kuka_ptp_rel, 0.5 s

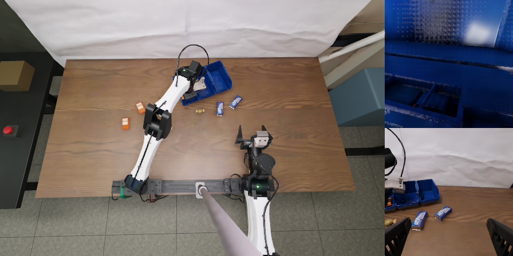R joints -2 2 1 -4 0 -3, 242 -257 193, 100 -3 -8, -3 -100 6, 94. L joints -27 153 140 -67 -8 41, 501 28 34, 22 5 -98, -89 -39 -22, 37. Camera 24 -4 913, 29 1 -96, -1 -100 -1

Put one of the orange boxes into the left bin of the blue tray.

R: PTP_REL {A1 4.73, A2 1.94, A3 2.52, A4 -1.95, A5 0.27, A6 2.25}
R: GRIP(90.0)
L: PTP_REL {A1 -0.22, A2 -1.27, A3 1.19, A4 -0.63, A5 -0.63, A6 -0.21}
L: GRIP(50.2)
